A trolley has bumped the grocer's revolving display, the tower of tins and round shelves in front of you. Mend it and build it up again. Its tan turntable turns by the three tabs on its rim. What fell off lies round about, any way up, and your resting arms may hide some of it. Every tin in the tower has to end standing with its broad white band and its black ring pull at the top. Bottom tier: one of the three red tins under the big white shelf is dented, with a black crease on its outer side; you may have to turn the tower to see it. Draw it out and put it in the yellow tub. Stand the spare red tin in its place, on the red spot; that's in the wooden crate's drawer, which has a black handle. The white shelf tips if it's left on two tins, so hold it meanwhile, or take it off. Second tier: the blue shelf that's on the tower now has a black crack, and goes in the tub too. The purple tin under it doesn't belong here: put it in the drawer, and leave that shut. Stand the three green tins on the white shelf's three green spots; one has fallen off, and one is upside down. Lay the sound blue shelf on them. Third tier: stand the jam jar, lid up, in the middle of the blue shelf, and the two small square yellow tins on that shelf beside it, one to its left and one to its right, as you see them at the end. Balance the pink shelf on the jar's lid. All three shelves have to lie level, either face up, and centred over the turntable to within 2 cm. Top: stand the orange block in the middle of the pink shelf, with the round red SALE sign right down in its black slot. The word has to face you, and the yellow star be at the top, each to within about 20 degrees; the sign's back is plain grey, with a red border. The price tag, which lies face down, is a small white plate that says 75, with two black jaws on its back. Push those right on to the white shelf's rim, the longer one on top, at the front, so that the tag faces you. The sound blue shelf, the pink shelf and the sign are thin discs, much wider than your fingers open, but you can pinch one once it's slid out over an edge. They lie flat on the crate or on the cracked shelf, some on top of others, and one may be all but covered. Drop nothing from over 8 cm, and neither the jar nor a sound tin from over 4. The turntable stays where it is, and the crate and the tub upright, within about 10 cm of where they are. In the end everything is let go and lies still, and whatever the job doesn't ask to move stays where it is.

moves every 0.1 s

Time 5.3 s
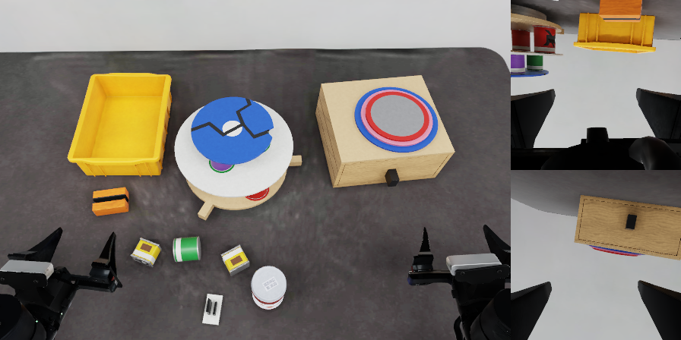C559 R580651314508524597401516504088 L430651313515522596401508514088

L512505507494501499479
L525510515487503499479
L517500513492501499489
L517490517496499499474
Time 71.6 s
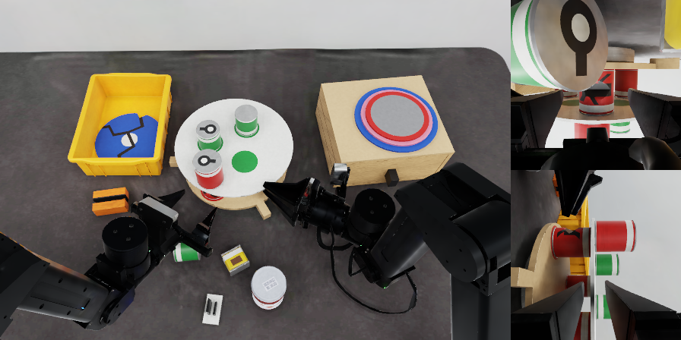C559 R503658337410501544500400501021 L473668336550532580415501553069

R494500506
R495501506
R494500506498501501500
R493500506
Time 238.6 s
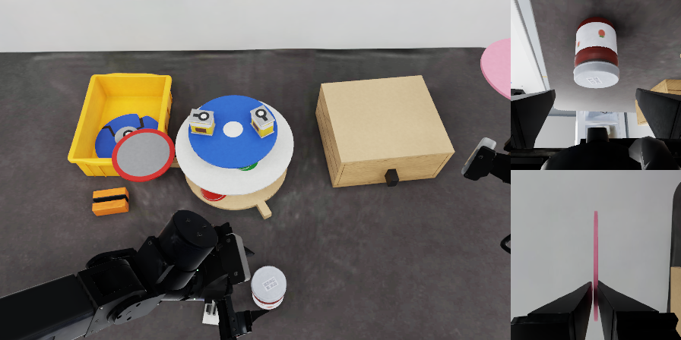C559 R598606344526500597500600500004 L500658294568571516478500598087

L507518502
L509521501
L510516501
L509512502
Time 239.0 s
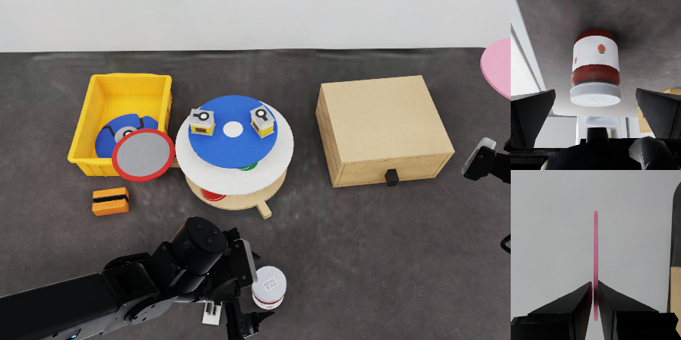C559 R598606344526500597500600500004 L503665295569571515479500598087

L505507501
L504506501
L504507500
L503508500
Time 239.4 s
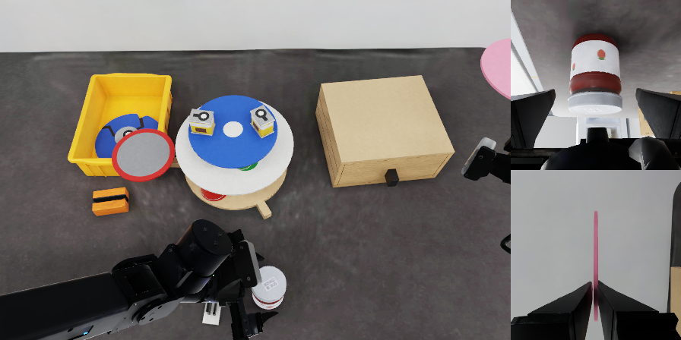C559 R598606344526500597500600500004 L504668295569571515479500598087

L503507500
L503507501
L503508501
L503506500
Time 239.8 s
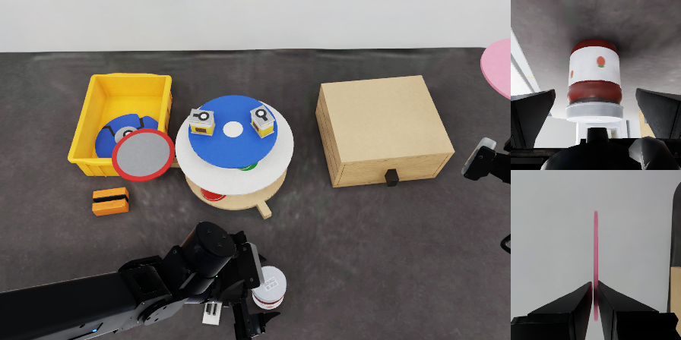C559 R598606344526500597500600500004 L505671296569571515479500598087

L502503500500500500460
L501501499500500500460
L500501499500500500460
L500501500500500501460
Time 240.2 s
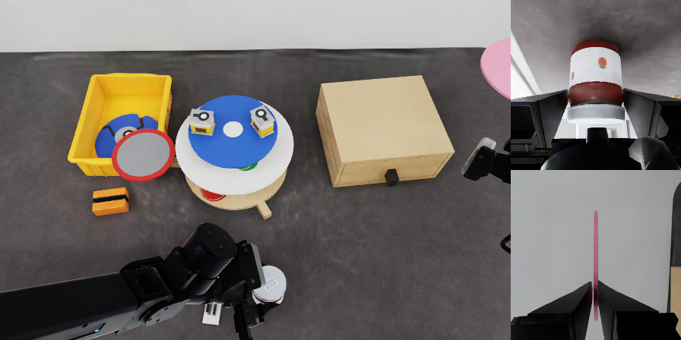C559 R598606344526500597500600500004 L506671296569571515479500598058

L500501500499500501460
L500501500499500501460
hold
hold
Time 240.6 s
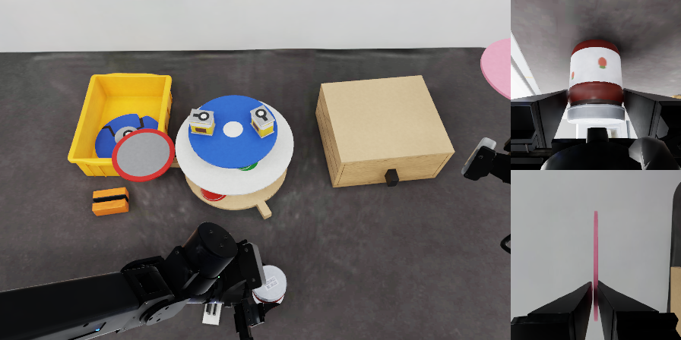C559 R598606344526500597500600500004 L506671296569571515479500598058

hold
hold
hold
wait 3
L498488501
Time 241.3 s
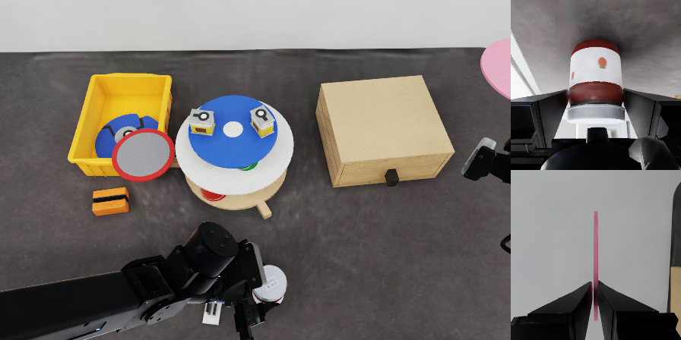C559 R598606344526500597500600500004 L505671296568572514479501598058

L498475502500499500490
L494461513501496499490
L495448525503494495490
L491444533503492495490
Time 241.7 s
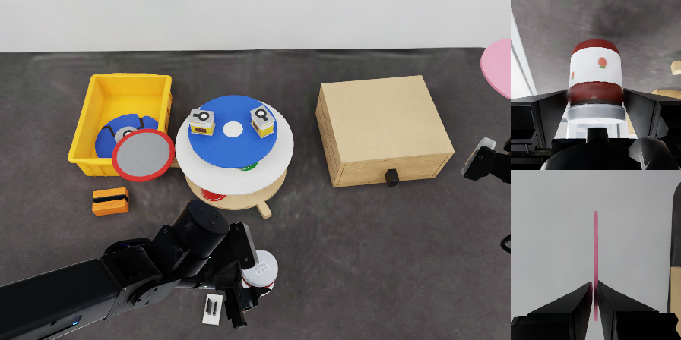C559 R598606344526500597500600500004 L501660301565574518472502596058

L489445532503492496490
L488447533502491496490
L488448534502491496490
L489450539502491496490
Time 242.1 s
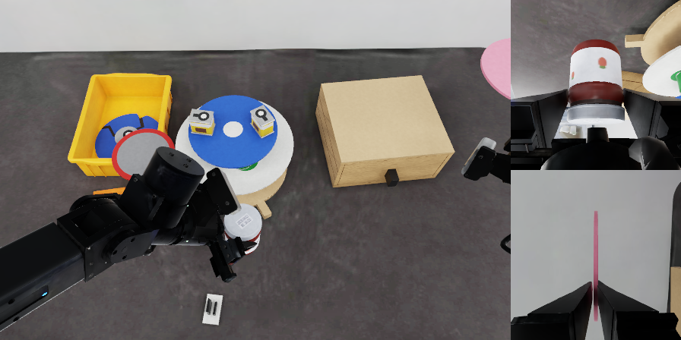C559 R598606344526500597500600500004 L494643314562574527458502591058

L491453541503491496490
L494462540503492496490
L497469537503493497490
L499473535503494497490
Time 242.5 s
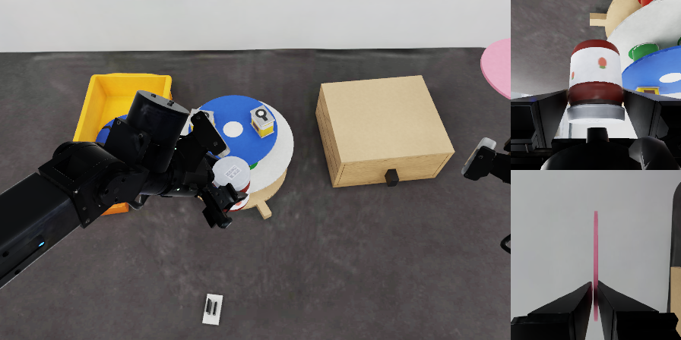C559 R598606344526500597500600500004 L491633328558574534448502585058

L500475537504493497490
L501477540504492496490
L501479541504492496490
L502481542504493497490
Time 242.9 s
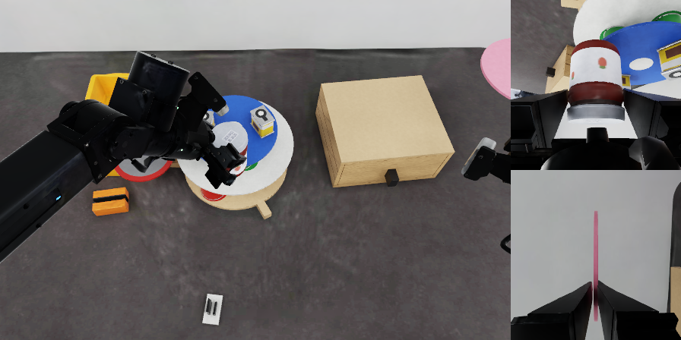C559 R598606344526500597500600500004 L489629342554575539439502580058

L502482542505493497490
L503483540505493497490
L503484527505495497490
L503486523505496497490
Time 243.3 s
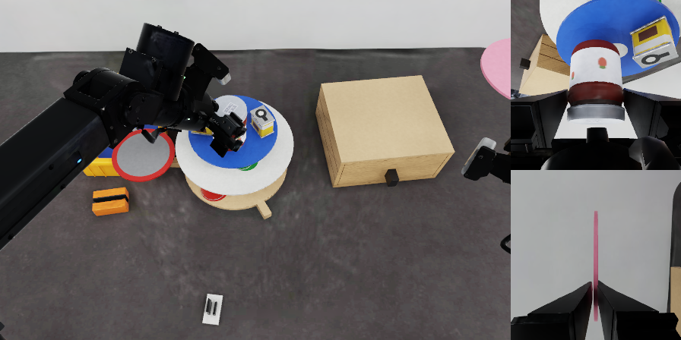C559 R598606344526500597500600500004 L489628353550575544433501574058

L504486523504497496490
L503487525505496496490
L502487522505497497490
L503486516505498497490
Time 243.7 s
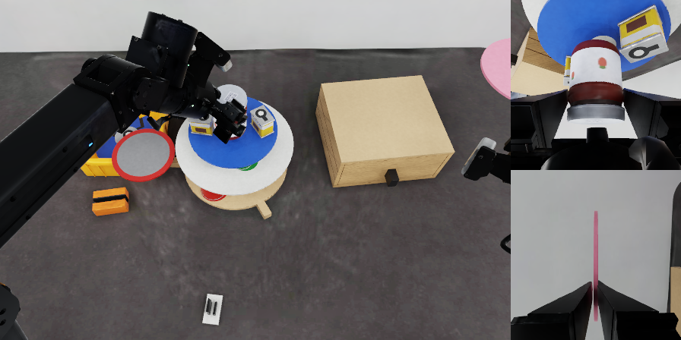C559 R598606344526500597500600500004 L489629359548575545430502572058

L504489511505499497490
L504492508505500497490
L504494509505500497490
L504496509505500497490
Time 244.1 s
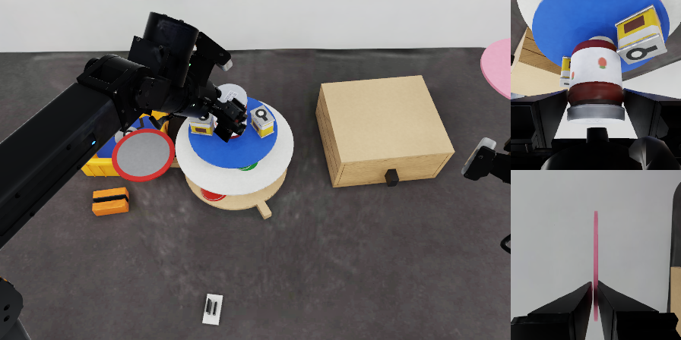C559 R598606344526500597500600500004 L489630360548575546430502571058

L504496509506500497490
L504495509506500497490
L504491509506500496490
L504488509506500496490
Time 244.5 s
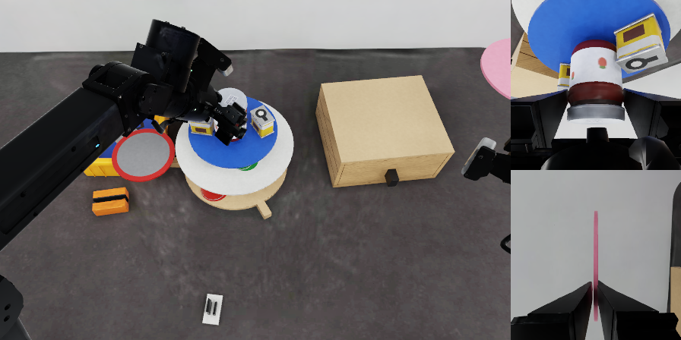C559 R598606344526500597500600500004 L489633360548575546429502571058

L504487508505500496490
L505487507505500497490
L505487506505500497490
L505487506505501497490
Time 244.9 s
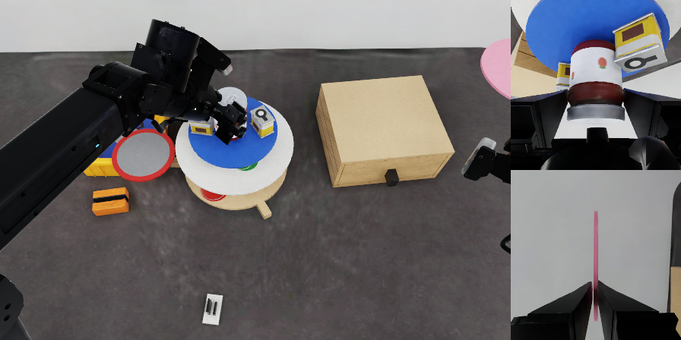C559 R598606344526500597500600500004 L489633361548575546429502570058

L504488505505501497490
L503490503504501498490
L502493501
L501497500
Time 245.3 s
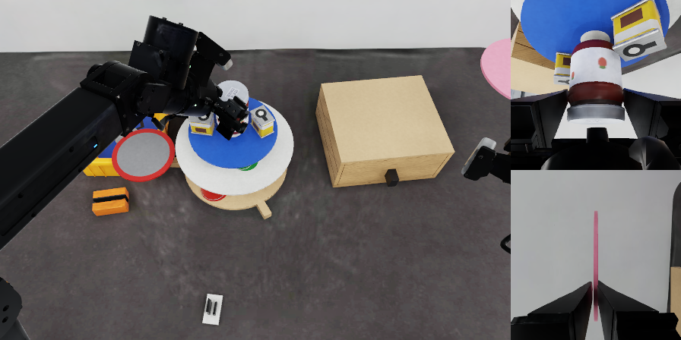C559 R598606344526500597500600500004 L490630362549572549429500571058

hold
hold
L500501500
L500503500
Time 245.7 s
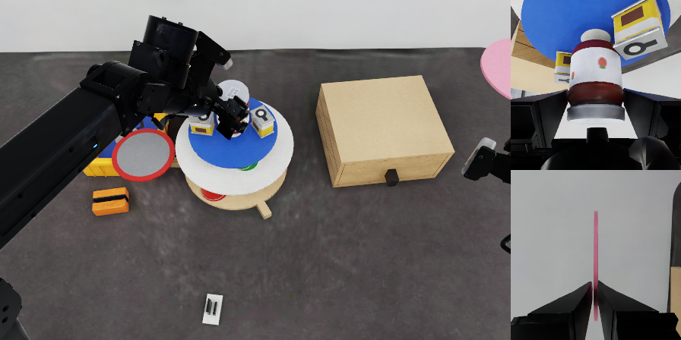C559 R598606344526500597500600500004 L490630362550571550429500571058

L500505500
L499508499
L499509499
L499508499
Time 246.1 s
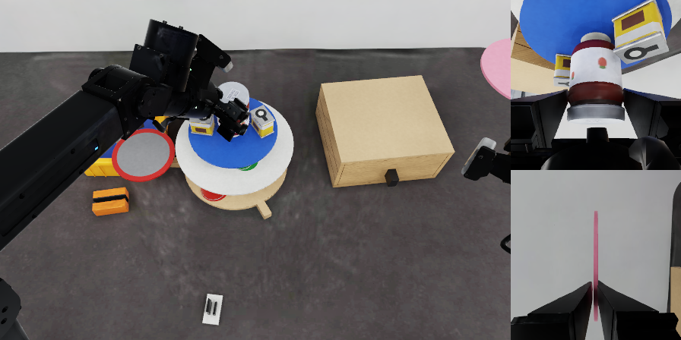C559 R598606344526500597500600500004 L490631362550571550429500571058

L499508500
L499508500
L499506499
L499504499
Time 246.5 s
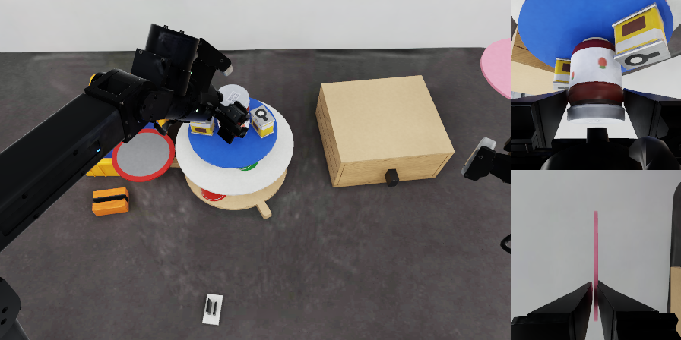C559 R598606344526500597500600500004 L490633362550571550429500571058

L499503499499500500522
L499503499499500500522
L499504499499500500518
L496510498497499502500
